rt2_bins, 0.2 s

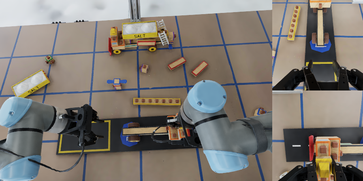R 335 -170 130, 0 0 -100, -1 100 0, 32. L 330 142 142, 1 -48 -88, -100 -1 0, 54. Camera 197 -27 807, 40 4 -92, -3 -100 -6

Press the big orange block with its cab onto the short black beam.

0 128 128 127 128 128 128 255 128 128 128 128 128 128 98
